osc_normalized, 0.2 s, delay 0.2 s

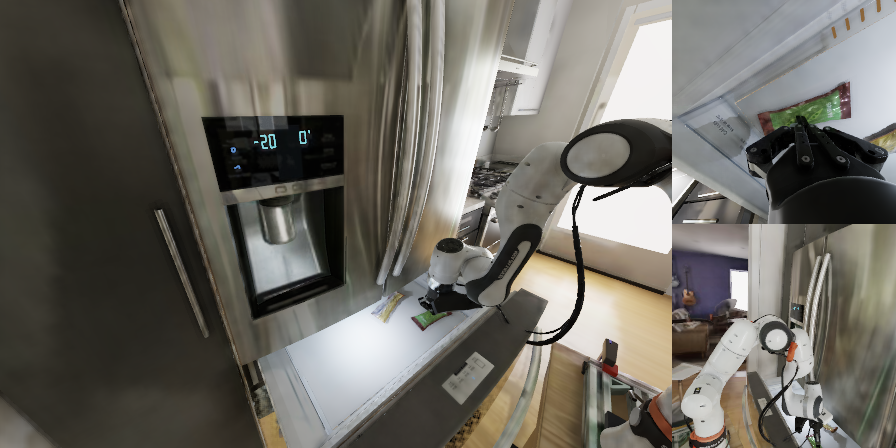R 495 -153 -162, 10 -20 -97, 64 77 -9, 0. Camera 265 549 514, 67 -61 -41, -68 -73 -3

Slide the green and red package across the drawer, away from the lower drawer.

[0.000, 0.000, 0.000, 0.000, 0.000, 0.000, 0.99]
